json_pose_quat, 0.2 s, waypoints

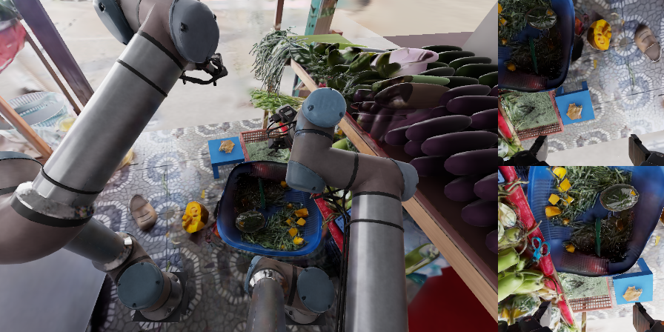R 373 -183 683, 51 0 -86, -2 100 -1, 88. L 496 113 839, 37 4 -93, -2 100 4, 87. Camera -111 -40 1163, 64 -1 -77, 2 -100 3
{"right": {"position": [0.373, -0.183, 0.683], "rotation": [0.263, -0.012, 0.965, -0.003], "gripper": 0.088}, "left": {"position": [0.496, 0.113, 0.839], "rotation": [0.188, -0.005, 0.982, 0.020], "gripper": 0.087}}

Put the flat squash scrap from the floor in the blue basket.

{"left": {"position": [0.553, 0.105, 0.733], "rotation": [0.144, -0.008, 0.989, 0.027], "gripper": 0.088}}
